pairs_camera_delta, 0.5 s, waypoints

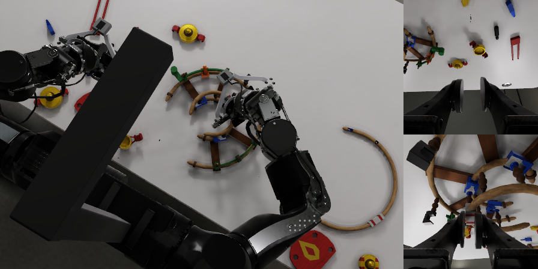R 72 -82 1153, -27 -22 94, -82 56 -11, 14. L -204 -179 1054, 33 -29 90, -82 -56 12, 26. Camera 1193, 0 -21 -98

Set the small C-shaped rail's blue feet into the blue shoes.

R: position x=-5 y=-1 z=+6 rotation rx=+0.4 ry=-1.0 rz=-0.4 grip=-14 | L: position x=+0 y=+0 z=+0 grip=+1
